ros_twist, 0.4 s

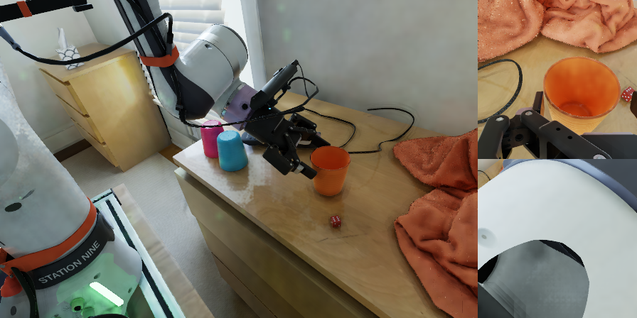R 438 -124 75, 32 -79 -52, -93 -38 1, 89. Camera 98 -380 438, 40 67 -62, 78 -61 -16

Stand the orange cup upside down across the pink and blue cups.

twist: {linear: {x: 0.005, y: -0.011, z: -0.007}, angular: {x: 0.00, y: 0.00, z: -0.02}}
gripper: {position: 0.044}
